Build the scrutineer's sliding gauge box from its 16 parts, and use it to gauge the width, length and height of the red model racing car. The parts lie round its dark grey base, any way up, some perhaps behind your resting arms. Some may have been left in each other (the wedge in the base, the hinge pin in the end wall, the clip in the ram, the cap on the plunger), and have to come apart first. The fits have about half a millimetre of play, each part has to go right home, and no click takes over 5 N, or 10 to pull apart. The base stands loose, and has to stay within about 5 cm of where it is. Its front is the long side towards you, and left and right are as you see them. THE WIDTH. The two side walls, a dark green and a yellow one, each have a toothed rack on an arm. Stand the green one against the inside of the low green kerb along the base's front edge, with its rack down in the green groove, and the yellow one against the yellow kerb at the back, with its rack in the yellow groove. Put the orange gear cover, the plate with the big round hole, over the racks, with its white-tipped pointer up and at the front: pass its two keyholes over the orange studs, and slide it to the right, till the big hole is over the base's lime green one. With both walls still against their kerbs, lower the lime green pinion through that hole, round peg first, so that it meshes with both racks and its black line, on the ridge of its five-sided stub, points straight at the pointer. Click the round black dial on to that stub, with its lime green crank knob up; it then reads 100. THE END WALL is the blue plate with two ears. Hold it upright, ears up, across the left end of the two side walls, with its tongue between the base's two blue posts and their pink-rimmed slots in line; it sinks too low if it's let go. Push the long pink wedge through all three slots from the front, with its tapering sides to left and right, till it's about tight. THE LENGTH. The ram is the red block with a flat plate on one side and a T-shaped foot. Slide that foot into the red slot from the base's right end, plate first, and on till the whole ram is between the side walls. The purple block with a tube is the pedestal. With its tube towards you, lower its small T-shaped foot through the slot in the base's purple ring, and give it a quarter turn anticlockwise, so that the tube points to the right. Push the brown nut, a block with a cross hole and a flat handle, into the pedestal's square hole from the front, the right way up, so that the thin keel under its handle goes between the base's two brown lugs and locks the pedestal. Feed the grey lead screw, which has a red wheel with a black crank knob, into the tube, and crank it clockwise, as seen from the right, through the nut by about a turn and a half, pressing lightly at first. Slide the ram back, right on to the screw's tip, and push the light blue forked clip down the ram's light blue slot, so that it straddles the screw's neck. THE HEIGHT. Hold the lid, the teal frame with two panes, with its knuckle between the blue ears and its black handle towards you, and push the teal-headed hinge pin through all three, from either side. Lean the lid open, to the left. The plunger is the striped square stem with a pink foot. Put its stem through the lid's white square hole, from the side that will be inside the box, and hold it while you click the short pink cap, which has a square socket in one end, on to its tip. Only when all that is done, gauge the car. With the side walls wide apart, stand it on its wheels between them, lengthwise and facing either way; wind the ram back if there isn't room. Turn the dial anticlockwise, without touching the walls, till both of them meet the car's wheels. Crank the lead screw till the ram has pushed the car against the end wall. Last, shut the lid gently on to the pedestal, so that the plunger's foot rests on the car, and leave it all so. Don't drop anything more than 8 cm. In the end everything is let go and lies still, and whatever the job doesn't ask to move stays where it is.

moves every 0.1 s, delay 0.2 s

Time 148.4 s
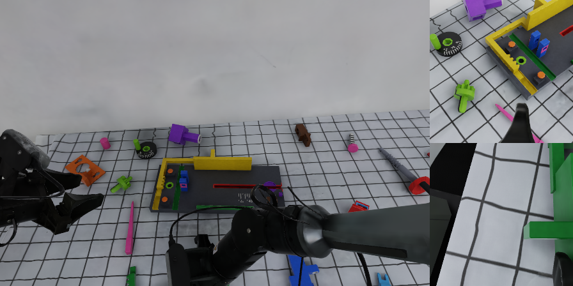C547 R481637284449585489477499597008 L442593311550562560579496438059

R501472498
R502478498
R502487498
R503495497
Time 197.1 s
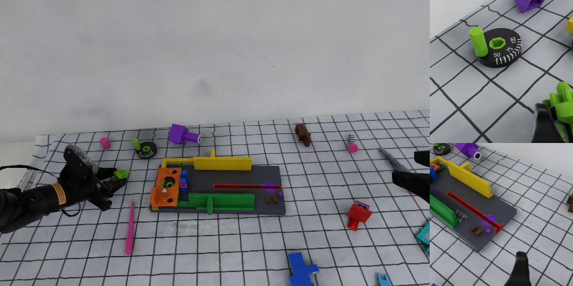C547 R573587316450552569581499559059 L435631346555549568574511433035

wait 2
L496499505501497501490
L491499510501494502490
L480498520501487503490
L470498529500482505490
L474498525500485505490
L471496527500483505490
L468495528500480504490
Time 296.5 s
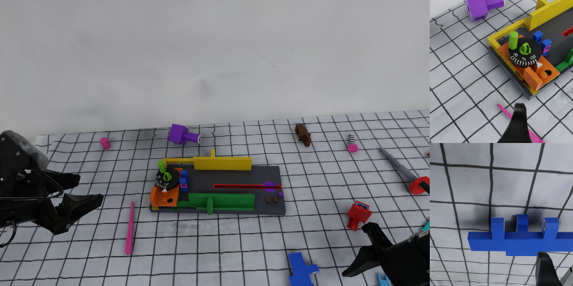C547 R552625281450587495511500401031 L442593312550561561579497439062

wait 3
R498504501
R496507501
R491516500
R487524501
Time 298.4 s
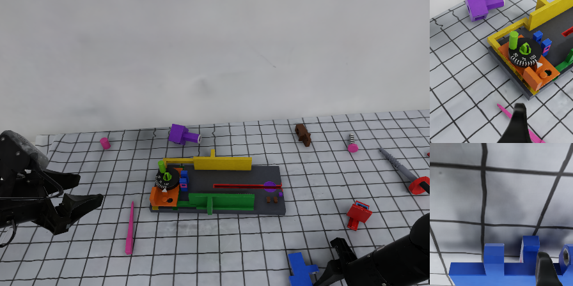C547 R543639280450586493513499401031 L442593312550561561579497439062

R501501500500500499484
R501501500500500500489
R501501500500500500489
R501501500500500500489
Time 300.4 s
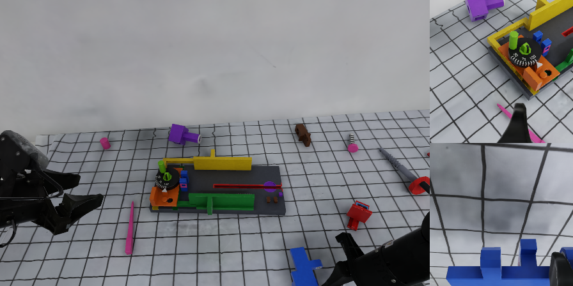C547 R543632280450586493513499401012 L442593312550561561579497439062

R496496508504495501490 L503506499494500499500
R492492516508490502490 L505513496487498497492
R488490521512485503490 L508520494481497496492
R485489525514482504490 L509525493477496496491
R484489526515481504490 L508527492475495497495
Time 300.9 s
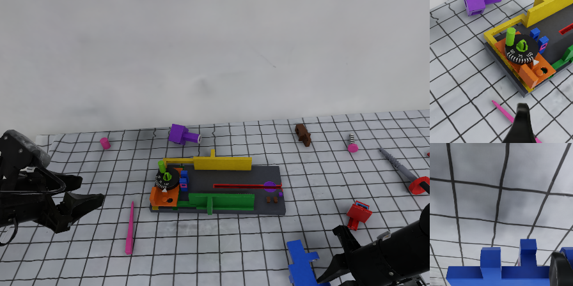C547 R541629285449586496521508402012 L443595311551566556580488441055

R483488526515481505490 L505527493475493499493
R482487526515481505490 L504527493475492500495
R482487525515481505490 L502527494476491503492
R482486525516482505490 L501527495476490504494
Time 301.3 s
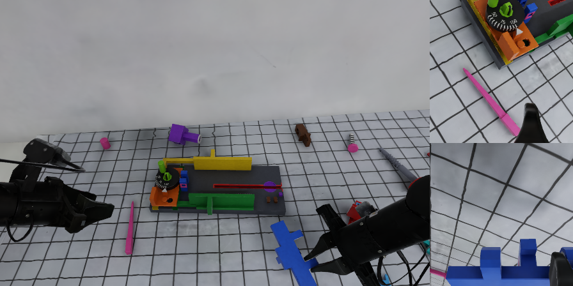C547 R537625294445584499540525412012 L447602308551577539582470451046

R481486525516482504490 L500526496477489506492
R481486525516482504490 L499525496478489508495
R481486524517482504490 L498525498480488510493
R481486524517482504490 L497524499481487512495
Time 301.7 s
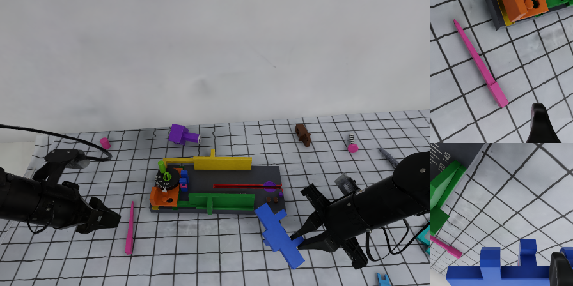C547 R531619304441581503556544430012 L448609306543588520589463472035

R481486523517482504490 L496523501483486513500
R481486523517482504490 L496522503485486515500
R481485522518483504490 L496521506488485516500
R480485522518483504490 L496520508490485517500
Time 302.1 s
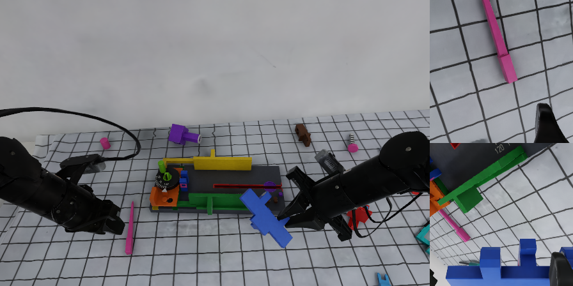C547 R526615310438578506565556449012 L448615305530595507595471490032

R480484522518483503490 L497519511493484518500
R480485522518483503490 L498518513495484519500
R480485521519483503490 L499514513498487516500
R480485520519483503490 L499510512501491512500
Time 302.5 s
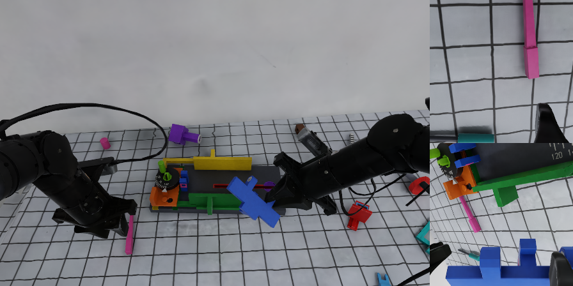C547 R520610318434575509571566474012 L448621307511599500599489509032

R480484520519484503490 L499507509502496507500
R481483519519484503490 L499505507502499504500
R481483519519484503490 L500504506501501503500
R480483518520484503490 L500503505
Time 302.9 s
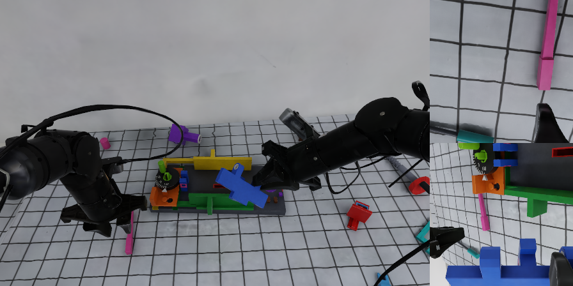C547 R515605324430571511571570502012 L448623309501600500598499519032

R480483518520485503490 L500503504
R480484517520485503490 L500504503
R480483517520485503490 L500503503
R480483516520485503490 L500502502
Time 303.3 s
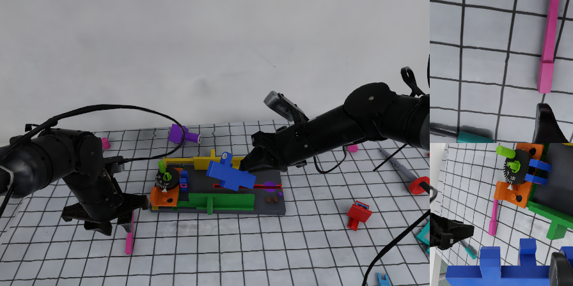C547 R509600330427567513567568529012 L448623310500600500598500518032

R481483515521485503490
R481482515521486503490
R481482514521486503490
R480482514521486503490
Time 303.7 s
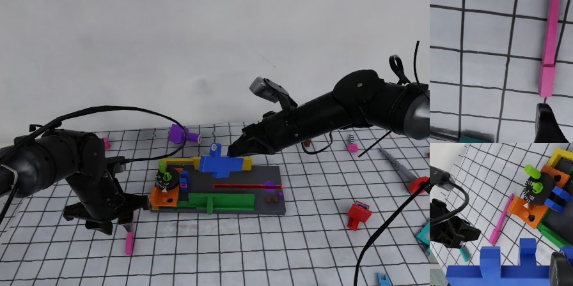C547 R503594336422561515557559557012 L448624311499600501599501517032

R480487514521486503490
R479491514521486503490
R478500515520485502490
R476507517519485501490
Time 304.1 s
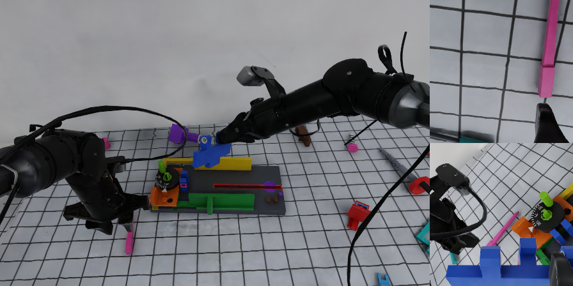C547 R498590340419557516547546575012 L448624311499600501599501517032

R475516517519484501490
R475522517519484500490
R475525515519484501490
R477524513518485501490
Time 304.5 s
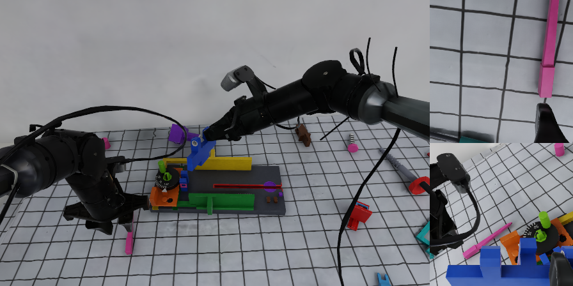C547 R490595346417554512532529590012 L448624311499600501599501517032

R482517509513489502490
R485514507511491502490
R487511506510492502490
R488509506509493502490
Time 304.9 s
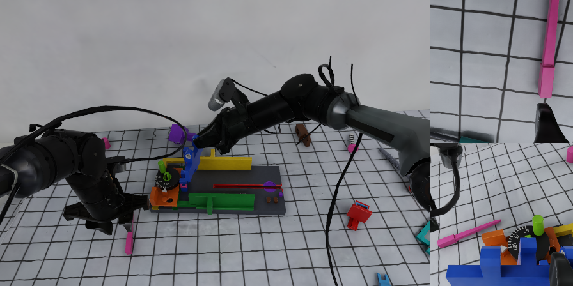C547 R485604349416553508517513598012 L448624311499600501599501517032

R489508504508494502490
R490507503506495502490
R492504502505496502490
R493503502504497502490
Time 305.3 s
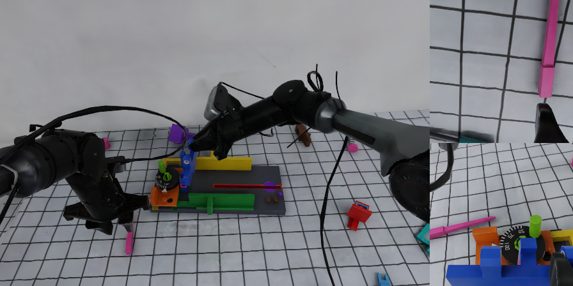C547 R482608351415552506511506599012 L448624311499600501599501517032

R493503502504497502490
R492504503504497502490
R493504502504497502490
R494502501502498502490
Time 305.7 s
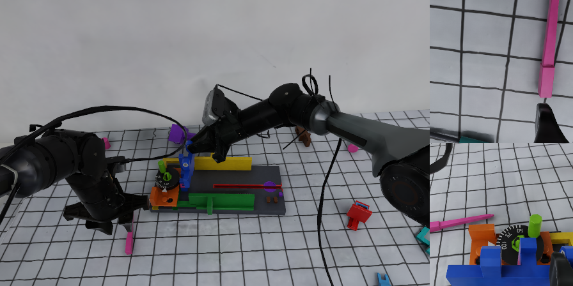C547 R481610351415552505508502600012 L448624311499600501599501517032

R496499500
R496497500
R497497500
R497497501
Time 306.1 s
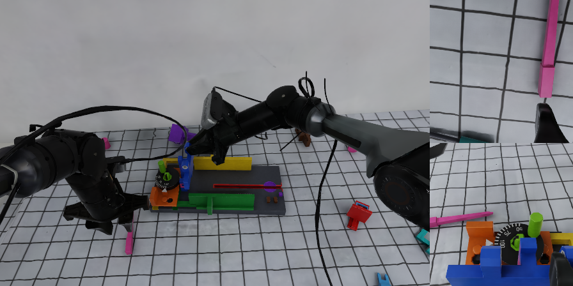C547 R480611351415552505506501600012 L448624311499600501599501517032

R497497501
R498498500
hold
hold
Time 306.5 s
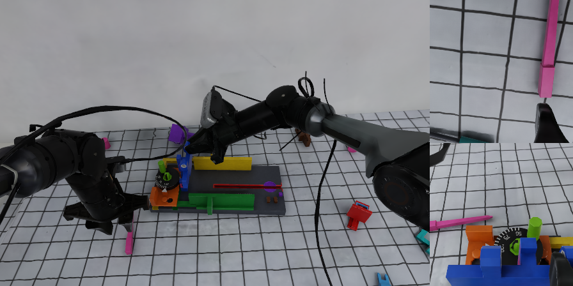C547 R480610352414551505506500600012 L448624311499600501599501517032

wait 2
L500505500
L499509500
L499520500499500499500
L499528500
L499534500498501499500
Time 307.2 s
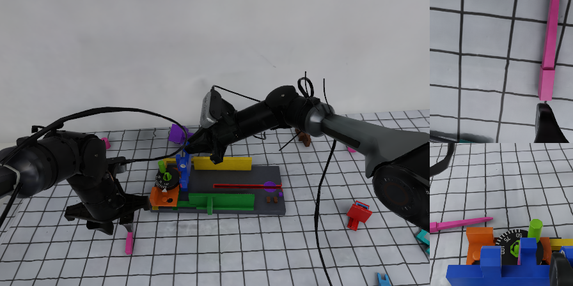C547 R479610351414550505506500600012 L448626311499600501599501517032

L500536500
L500525500
L500520500
L500517500500500498500
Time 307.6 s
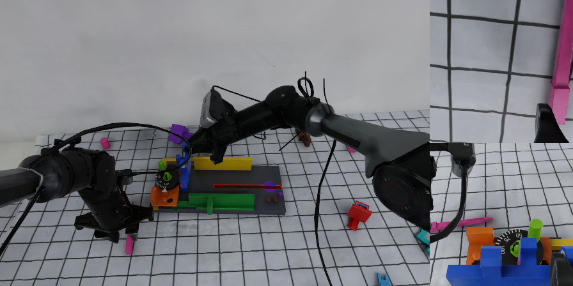C547 R479610351414550505506500600012 L448637311499600499599501516032

L500515499
L499511498
L499506499
L499503499
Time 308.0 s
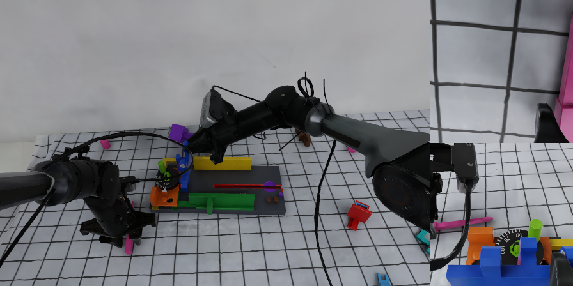C547 R479610351414550505506500600012 L448641311500600499599500515032

L499501498
L499501498
L499501498499499499468
L499501499499499500468
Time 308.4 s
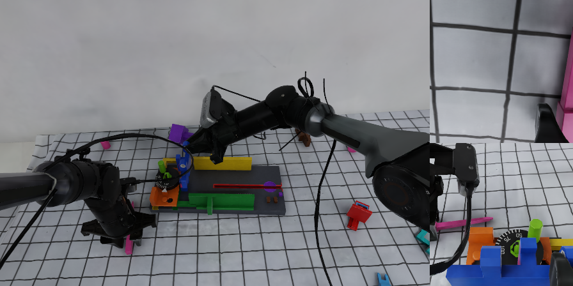C547 R479610351414550505506500600012 L448642311500600499599500515032

L499500499499499500483
L500500499500500500490
L500500499500500500489
L500500499499500500489
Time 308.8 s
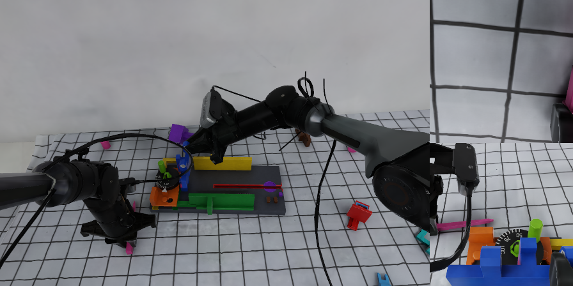C547 R479610351414550505506500600012 L448642311501600499599499516012

L499495499
L499490499
L499481499
L500472501
L501475504
L501483504
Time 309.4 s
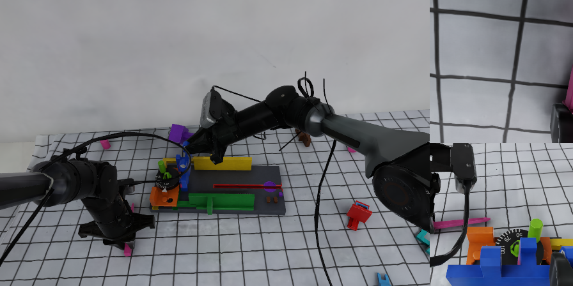C547 R479610351414551505506500600012 L447638310501600497599500516012

L501490503
L500492504
L501492504
L501492504
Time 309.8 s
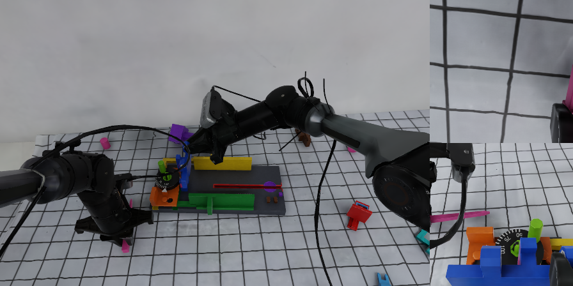C547 R479610351414551505506500600012 L447636310501600497599500516012

L501494504
L500496503
L500499501
hold
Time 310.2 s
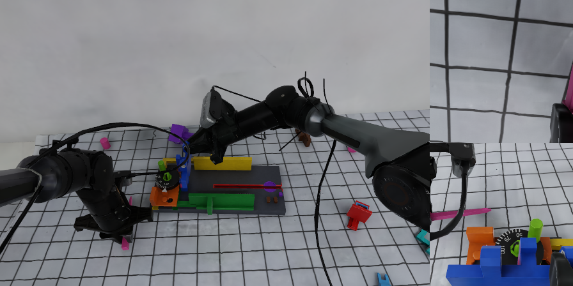C547 R479610351414551505506500600012 L448635311501600498599499516012

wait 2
L487499502499497500490
L473499505499495500490
L469506506498494500490
L472515505498495500490
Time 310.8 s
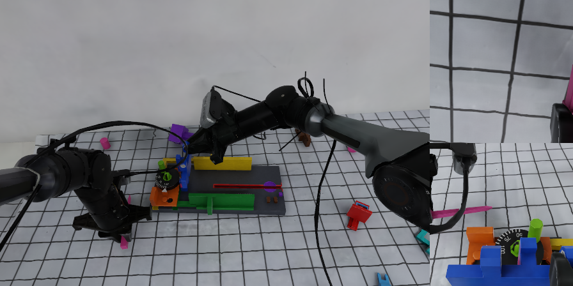C547 R479610351414551505506500600012 L444634311501600498598499518012

L484520503498497500490
L493522502
L499518501
L500514499
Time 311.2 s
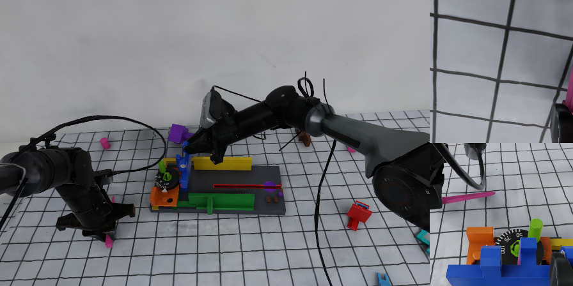C547 R479610351414551505506500600012 L437637313501600497597500523012

L500511497
L501509497
L501508497
L501507497
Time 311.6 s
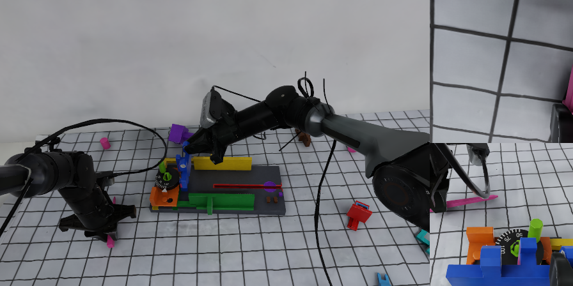C547 R479610351414551505506500600012 L437639313501600497597500523012

L500507497499500500517
L500506497499500500517
L501503498499500500513
hold
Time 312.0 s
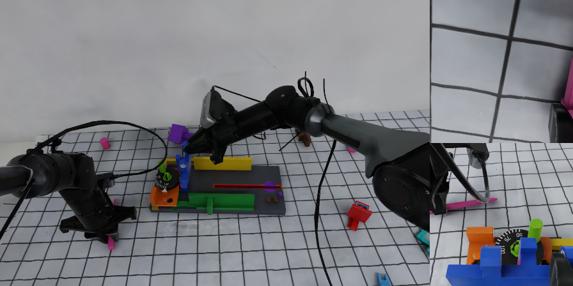C547 R479610351414551505506500600012 L437641313501600496597500523027

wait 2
L499496500
L499492500
L499482500
L500472501
L500469503
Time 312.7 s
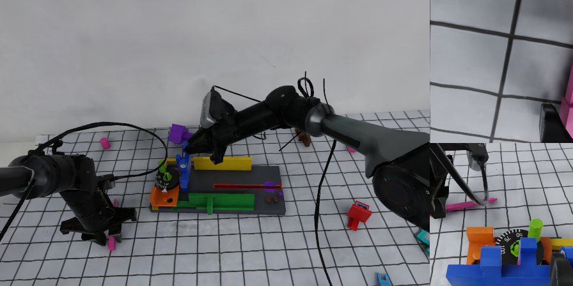C547 R479610351414551505506500600012 L437640312501600495597500523027

L500472504
L499481503
L499488502
L499491502
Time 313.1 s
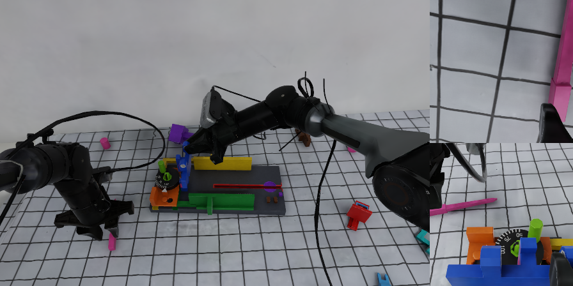C547 R479610351414550505506500600012 L438634313501600495597500523027

L499492502
L499492503
L499492503
L499494502
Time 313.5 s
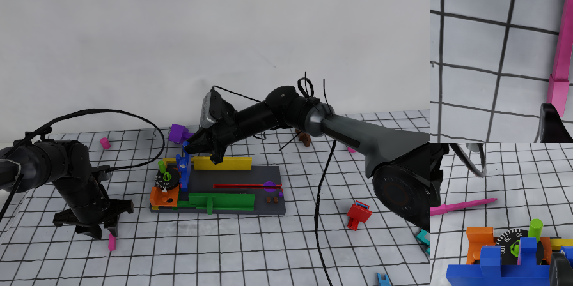C547 R479610351414551505506500600012 L438633313501600495597500523027

L499497501
hold
hold
hold
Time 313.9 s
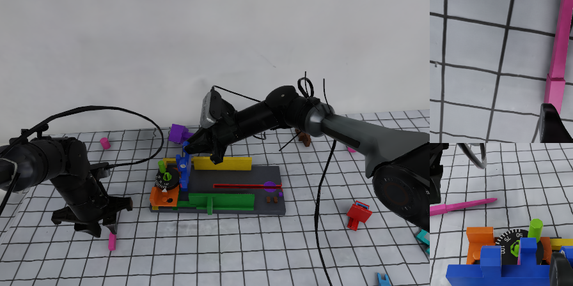C547 R479610351414551505506500600012 L437631313501600496597500523027

L506500501502501498500
L512501502504502496500
L526503504509505492500
L539505504512506489500
L547505505516507487500
L549503505518507486500
L546501505520505487500
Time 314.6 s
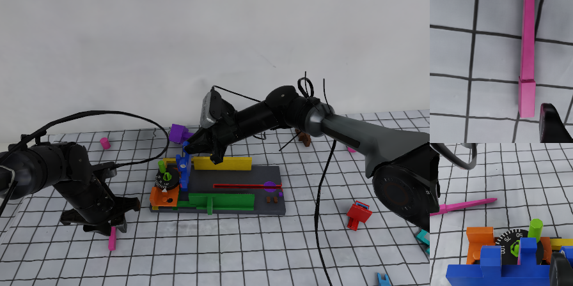C547 R479610351414551505506500600012 L448631314513599509598486516027

L543499504521503489500
L535498502522501491500
L528496501523499493500
L514496498523496497500
